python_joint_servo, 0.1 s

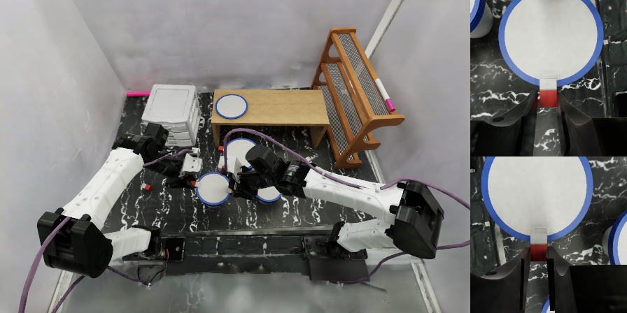R joints 58 78 52 -16 -19 -16, 158 26 149, 10 76 -64, 99 -15 -3, 18. L joints -12 72 58 -70 46 80, 179 164 164, -9 -71 -70, -99 11 2, 18. Camera -122 11 846, 51 2 -86, 0 -100 -2
right.servo_j([1.010, 1.364, 0.903, -0.288, -0.338, -0.271])
right.gripper.move(0.018)
left.servo_j([-0.217, 1.250, 1.010, -1.223, 0.805, 1.400])
left.gripper.move(0.018)

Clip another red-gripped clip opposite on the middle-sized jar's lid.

right.servo_j([0.905, 1.336, 1.092, -0.511, -0.458, -0.368])
right.gripper.move(0.000)
left.servo_j([-0.261, 1.331, 1.255, -1.332, 0.827, 1.331])
left.gripper.move(0.000)
